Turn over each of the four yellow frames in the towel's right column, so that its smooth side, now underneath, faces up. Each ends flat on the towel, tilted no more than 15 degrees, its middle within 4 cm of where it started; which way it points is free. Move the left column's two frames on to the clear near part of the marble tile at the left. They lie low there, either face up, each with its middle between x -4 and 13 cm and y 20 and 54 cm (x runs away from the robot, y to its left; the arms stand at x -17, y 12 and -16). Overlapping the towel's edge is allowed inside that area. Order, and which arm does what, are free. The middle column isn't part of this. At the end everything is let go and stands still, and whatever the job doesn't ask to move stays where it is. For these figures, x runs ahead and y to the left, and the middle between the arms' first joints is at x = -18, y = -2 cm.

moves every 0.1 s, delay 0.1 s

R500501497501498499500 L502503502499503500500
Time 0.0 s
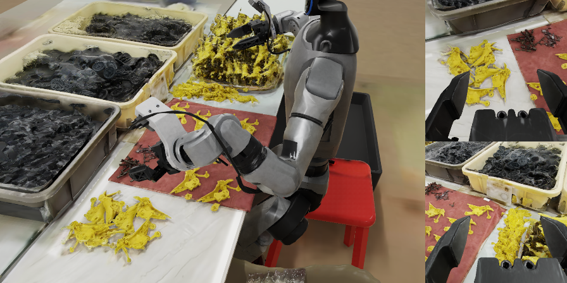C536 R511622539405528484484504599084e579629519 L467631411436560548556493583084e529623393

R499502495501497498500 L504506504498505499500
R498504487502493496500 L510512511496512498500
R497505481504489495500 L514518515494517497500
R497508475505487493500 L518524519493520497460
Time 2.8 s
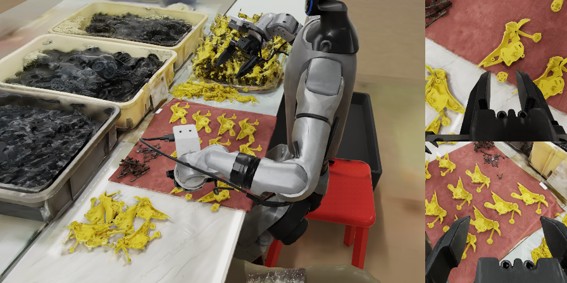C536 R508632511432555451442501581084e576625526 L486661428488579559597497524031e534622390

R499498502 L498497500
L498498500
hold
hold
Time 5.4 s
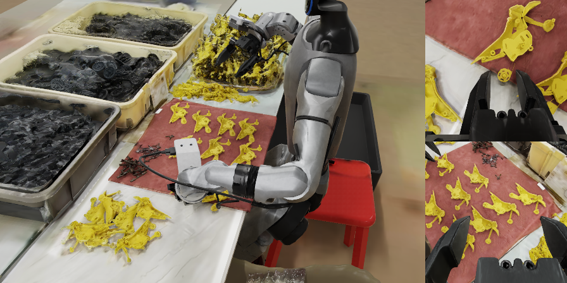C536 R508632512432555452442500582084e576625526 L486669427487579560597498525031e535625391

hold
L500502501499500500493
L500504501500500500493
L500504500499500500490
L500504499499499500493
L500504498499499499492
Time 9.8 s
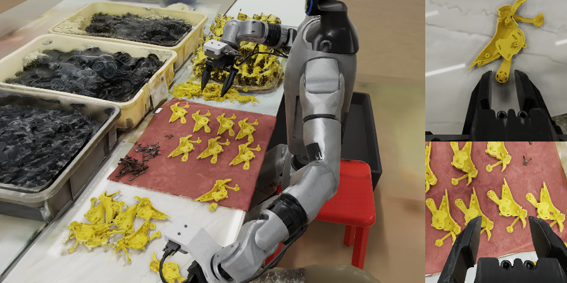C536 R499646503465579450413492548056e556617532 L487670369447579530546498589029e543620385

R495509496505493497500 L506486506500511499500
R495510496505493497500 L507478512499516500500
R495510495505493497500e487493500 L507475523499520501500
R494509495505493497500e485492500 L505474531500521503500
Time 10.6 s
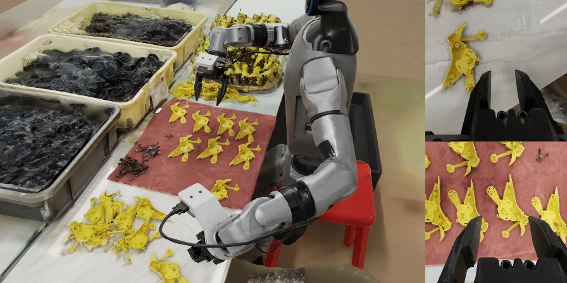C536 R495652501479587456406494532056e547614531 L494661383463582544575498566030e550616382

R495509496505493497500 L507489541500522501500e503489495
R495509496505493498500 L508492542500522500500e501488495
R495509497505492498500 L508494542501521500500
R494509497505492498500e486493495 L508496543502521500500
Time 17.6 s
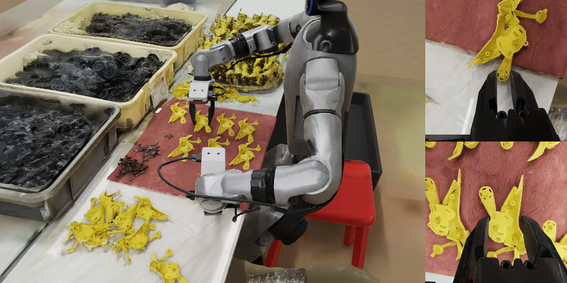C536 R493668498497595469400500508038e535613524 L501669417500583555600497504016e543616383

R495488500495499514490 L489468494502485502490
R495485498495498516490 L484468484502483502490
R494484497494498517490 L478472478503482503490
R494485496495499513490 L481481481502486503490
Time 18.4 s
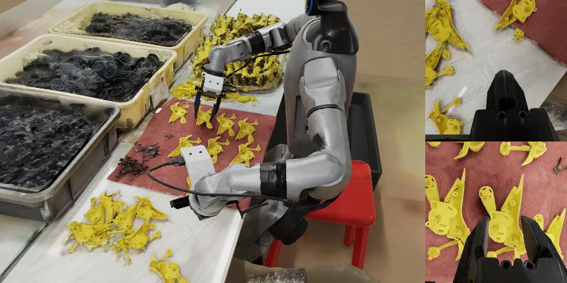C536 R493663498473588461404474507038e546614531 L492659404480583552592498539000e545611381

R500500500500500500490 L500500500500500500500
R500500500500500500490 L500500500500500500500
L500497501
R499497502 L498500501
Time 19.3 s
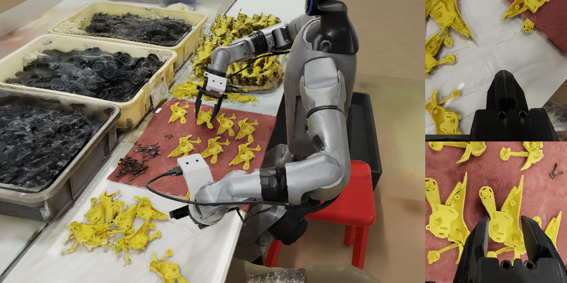C536 R493663497470587460405471507038e548614532 L492662402479583551590497543000e545612381

R498498501 L498498501
L498498501
hold
hold
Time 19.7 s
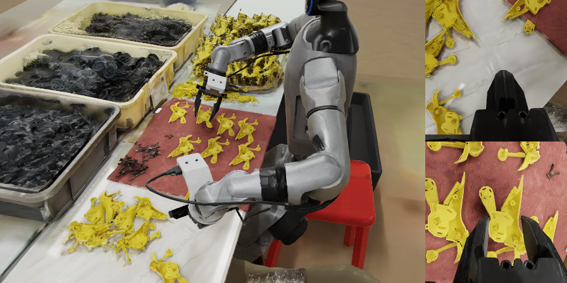C536 R493662497469586459405470507038e548614532 L491661402478583551590497544000e544612381

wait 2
L500499505500503500500
L500498509500506500500
L500497523501513500540
L501495534500519500540
L502497540500521500540
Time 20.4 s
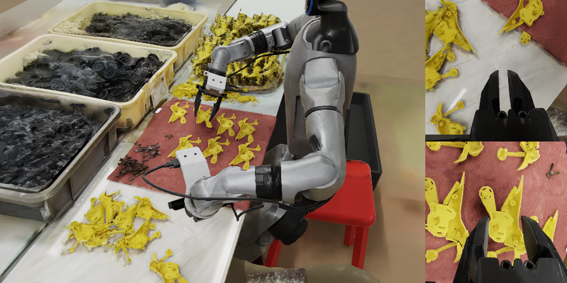C536 R493662497469586459405470507038e548614532 L490659407481581555593498536021e542613382

L505500538499519499526
L506502532499515499512
L506503520498510498500
L505505516499509499500
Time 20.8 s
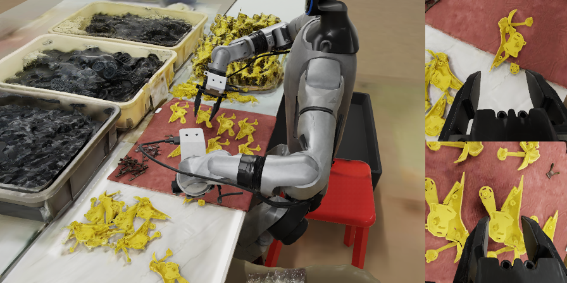C536 R493662497469586459405470507038e548614532 L489658420491581559599499516055e536614384

L504506515499509499500
L503506516499510500500
L503506513499509500500
L503505510499507500500
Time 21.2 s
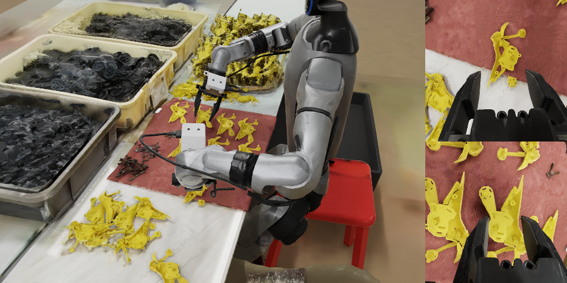C536 R493662497469586459405470507038e548614532 L490659426498580559600499506056e533616386

L502504508499506500500
L501503505499504500500
L501505504499504500500e495497501
L501507503499505500500e495497501
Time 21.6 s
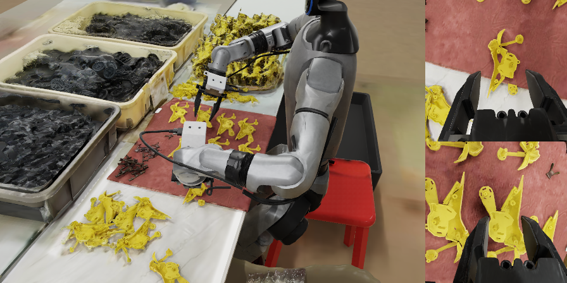C536 R493662497469586459405470507038e548614532 L490660429501581559600499500056e532617387

L502508504500505500500
L502506504500504499500
L501504503
hold
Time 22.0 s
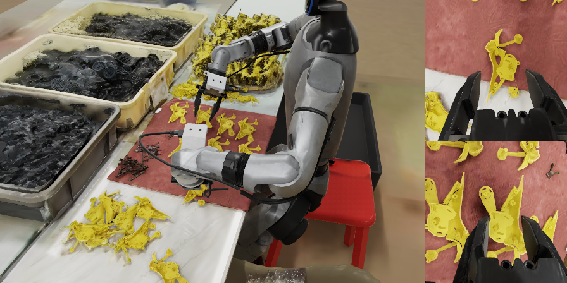C536 R493662497469586459405470507038e548614532 L490662430504580559600499496056e530617388

hold
hold
hold
hold
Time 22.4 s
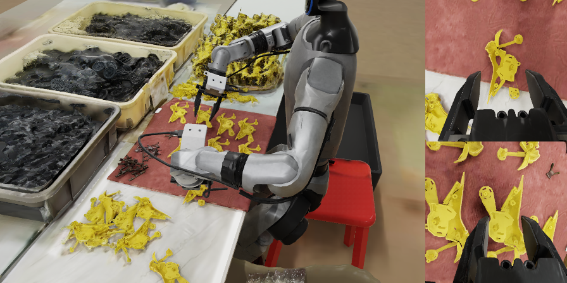C536 R493662497469586459405470507038e548614532 L490662430504581559600498495056e530617388

hold
hold
L502503504
L503506507
L502505506
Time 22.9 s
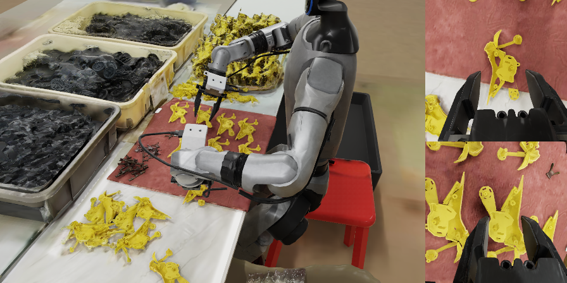C536 R493662497469586459405470507038e548614532 L491663431505581559600498494056e530617389

L502507503
L501508501
L501510500
L500510498
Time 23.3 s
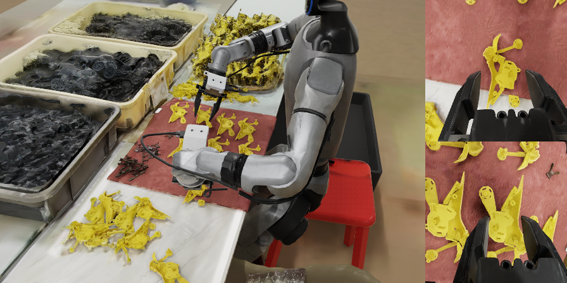C536 R493662497469586459405470507038e548614532 L491665432505581559600499494056e530618389

L501507498
L501508499
L501509499
L501508499
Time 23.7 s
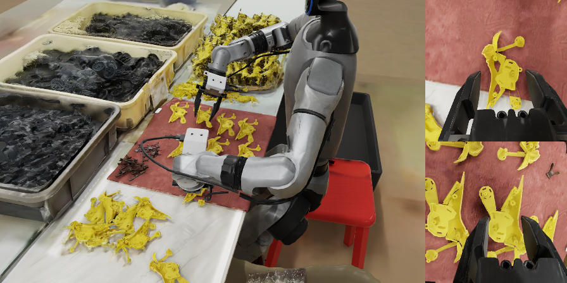C536 R493662497469586459405470507038e548614532 L491667432505581559600499494056e530619390

L501504499
L501502499
L501502499
L501502499
L501502499
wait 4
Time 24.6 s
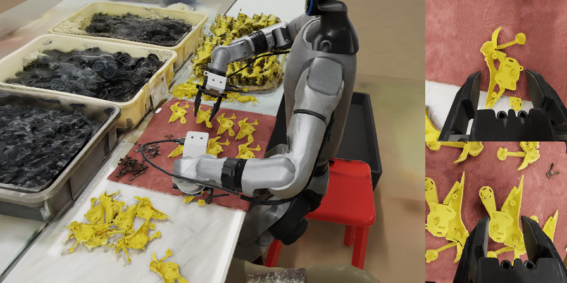C536 R493662497469586459405470507038e548614532 L491669432505581559600499494056e530620390

L500502500
L500504500
L500503500499500500460
L500502500499500500460
L501502499499499500460
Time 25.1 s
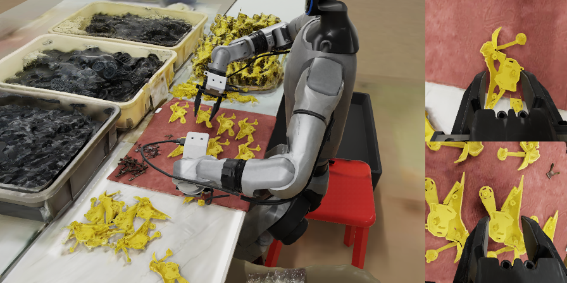C536 R493662497469586459405470507038e548614532 L491669432504581559600499494041e530620390

L501501499499499500462
L500501500499499500462
L500501499499500499462
L501498499
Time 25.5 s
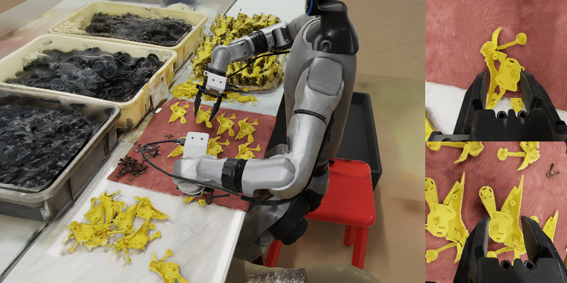C536 R493662497469586459405470507038e548614532 L491669432504581559600499494039e530620390

L501495499
R500499500500500502490 L500491499500497500490
R500498500499500503490 L500487499501495500490
R500495499498500507490 L497475493502490501490
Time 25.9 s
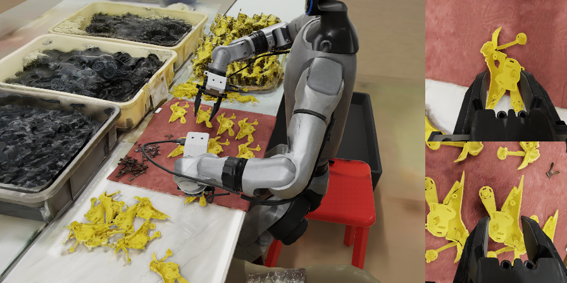C536 R493662497469586459405469508038e548614532 L492669431504582557600498496039e531619389

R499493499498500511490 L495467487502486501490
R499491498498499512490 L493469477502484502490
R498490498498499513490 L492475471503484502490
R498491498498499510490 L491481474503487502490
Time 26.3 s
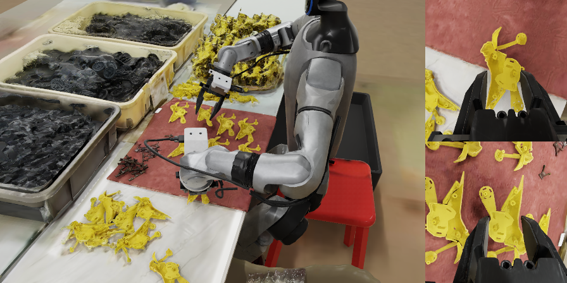C536 R493661498459581458409459509038e552614533 L492661424495583556599497513039e535614385

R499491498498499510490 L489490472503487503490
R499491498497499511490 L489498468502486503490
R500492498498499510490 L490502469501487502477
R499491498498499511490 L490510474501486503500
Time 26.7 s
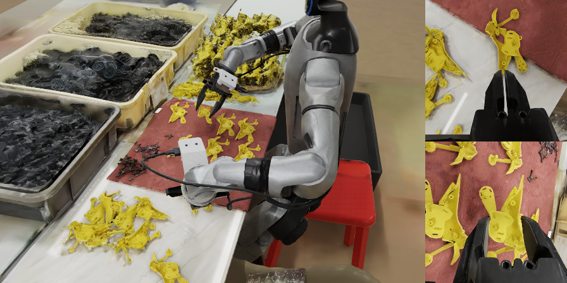C536 R493658498450574455415449510038e556614534 L490661413486582555595497530002e539612383

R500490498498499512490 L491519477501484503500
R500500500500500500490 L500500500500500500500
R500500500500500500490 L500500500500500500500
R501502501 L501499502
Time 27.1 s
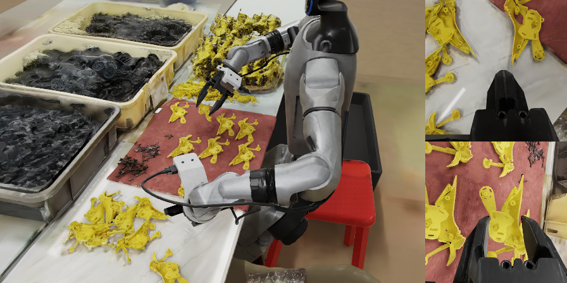C536 R492656498444569455420441510038e559613535 L489664408479582553592497540000e541614383

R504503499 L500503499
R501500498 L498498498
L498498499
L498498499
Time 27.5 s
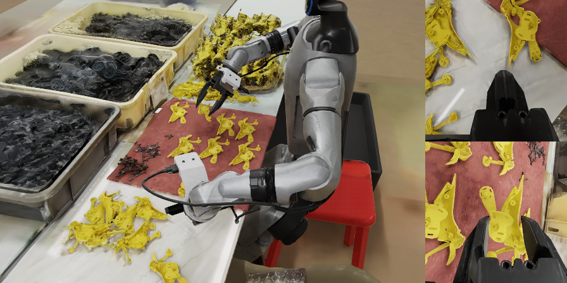C536 R493657498444570455419442510038e559614535 L489665408480582554592496540000e541614383

L499492500
L499486501502500502500
L500476515504501503540
L500469527505502503540
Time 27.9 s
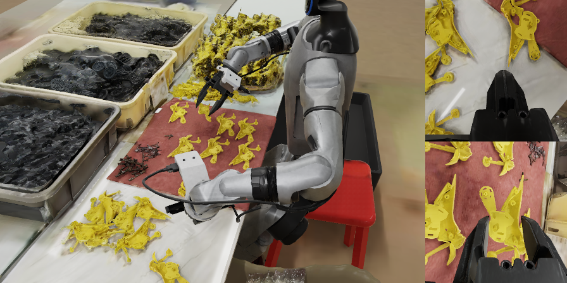C536 R493657498444569455419442510038e559614535 L489663408479581554591497540005e542613382

L501480531505502503540
L502495526504501502526
L502504520503500502512
L502505517
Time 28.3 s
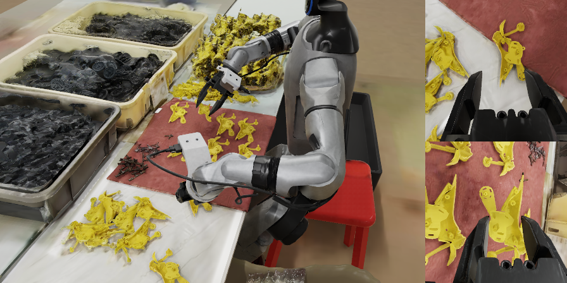C536 R493657498444569455419442510038e559614535 L490658417477578558592498539054e542612382

L501504514502501501500
L501503512
L501502507
L500503505
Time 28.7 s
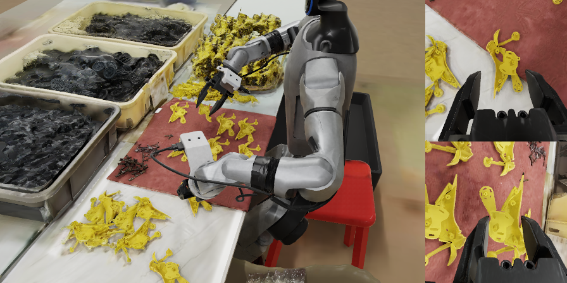C536 R493657498444569455419442510038e559614535 L490660421477577560592498539055e542614383

L500505504
L500507504501501501500
L500507503
L499504502
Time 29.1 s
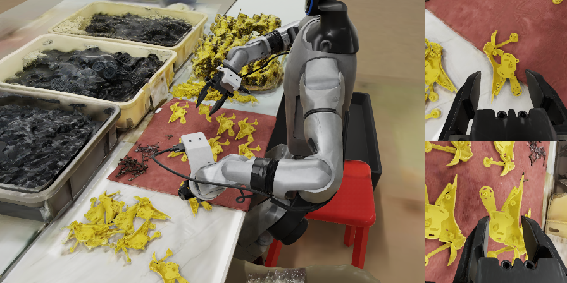C536 R493657498444569455419442510038e559614535 L491662422477576560592498538055e542615383

hold
hold
hold
L498502507
L498505511501500501500
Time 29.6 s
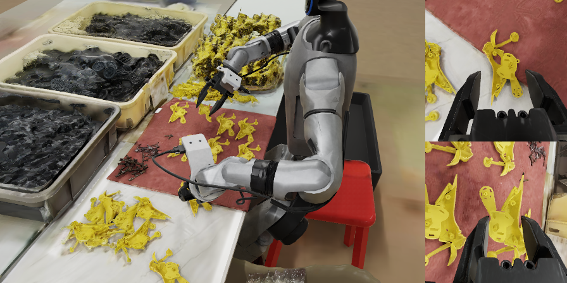C536 R493657498444569455419442510038e559614535 L490663423477576560592498538055e542616384

L499506510
L500507506
L500507503
L501508501
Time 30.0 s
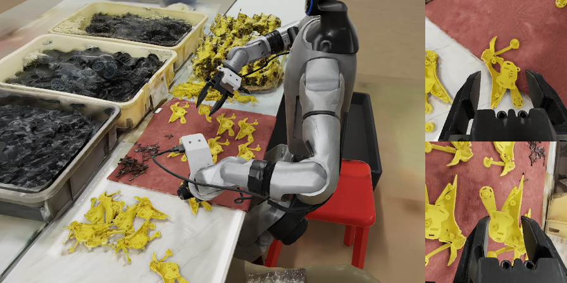C536 R493657498444569455419442510038e559614535 L490665426476575561592498538055e541618385

L500508500
L500508500
L500508500
L500505500
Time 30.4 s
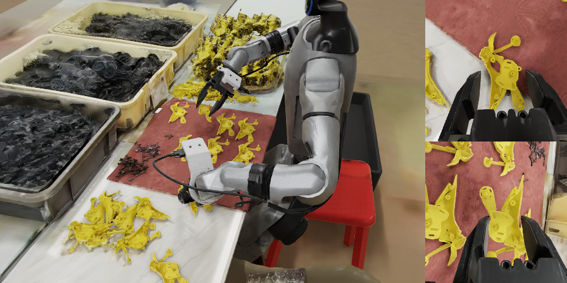C536 R493657498444569455419442510038e559614535 L490668426476576561592498538055e541619385

L500502501
hold
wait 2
L500502501
L500505501
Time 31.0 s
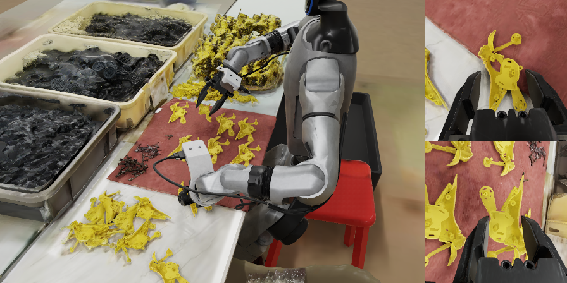C536 R493657498444569455419442510038e559614535 L490669426476576561592498538055e541620386

L500505500501500500490
L500503500500500500490
L501503498499499499460
L501503498499499499460
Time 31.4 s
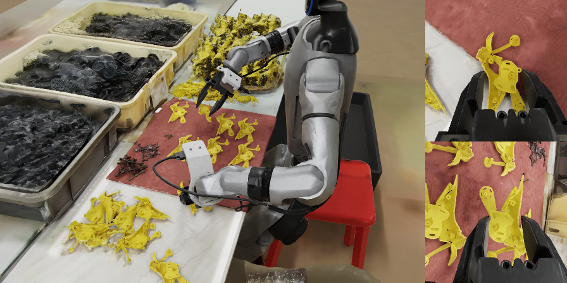C536 R493657498444569455419442510038e559614535 L489669427476574562593499537043e541621386

L501503498499499499462
L501503498499499499462
L501502498499499499462
L501500498
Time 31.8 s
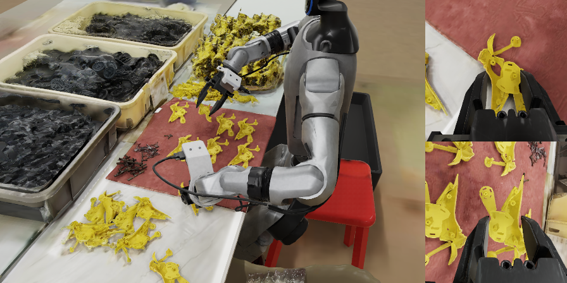C536 R493657498444569455419442510038e559614535 L489669426476575562593499538039e541621386

L501498498
L501495499
L501493499
L501494500
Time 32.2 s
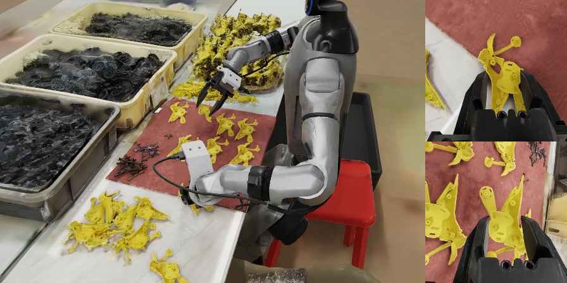C536 R493657498444569455419442510038e559614535 L490669426476576560592499539039e541620386

L500494502
L499495503
L499495503
L499495503
L499495503
L499495503
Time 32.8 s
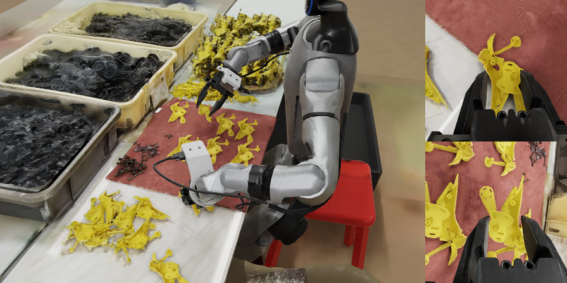C536 R493657498444569455419442510038e559614535 L490669425476577560592498540039e542620386

L499496502
L500498501
hold
hold
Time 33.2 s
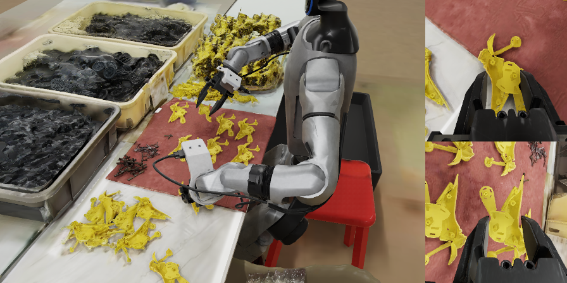C536 R493657498444569455419442510038e559614535 L490668426476576561592498539039e542620386

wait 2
R500499500500500502490 L500498497
R500498500499500503490 L500495494
R499495500499500507490 L500494482500499499490
R498492501499500511490 L500495472499498499490
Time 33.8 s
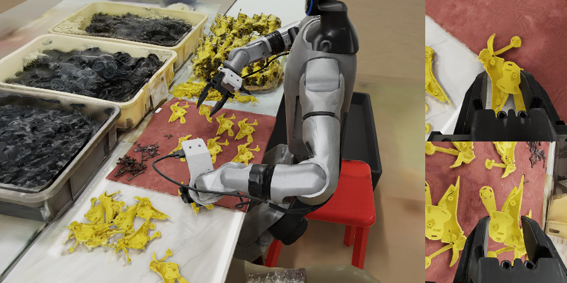C536 R493657497443568453420441511038e560614535 L490667424476576561592498538039e542619385

R498489501499500514490 L498499465499496500490
R498487501499499515490 L497501464499496501490
R498486501499499515490 L497505474
R498486501499500515490 L498507482
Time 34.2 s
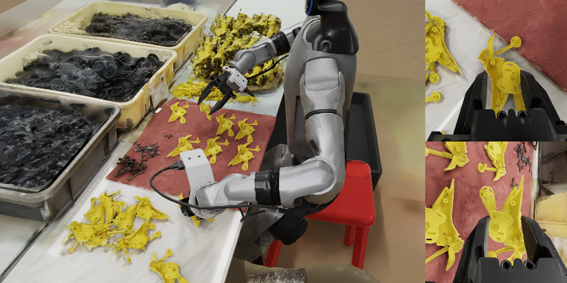C536 R493654497434558452430430513038e564614535 L490666414474576560591498541039e544616383

R498487500498500515490 L500509491
R498487500498499515490 L500508495
R499488501499499515490 L500507498
R499488501499500514490 L500506498
